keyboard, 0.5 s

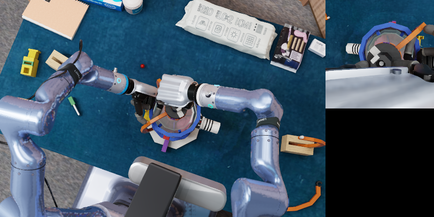R 44 1075 192, 12 95 -30, -95 20 24, 40, tips -23 76 135, -29 134 134, -29 84 76, -47 87 73, -63 88 64. L -42 1145 156, 27 20 -94, 72 61 34, 22, tips 32 87 132, 37 128 130, 36 85 76, 53 87 71, 71 91 66. Camera 1363, 0 99 17, 100 0 0

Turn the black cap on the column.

R> r8 w2 z8 L> a6 r3 w6 z7
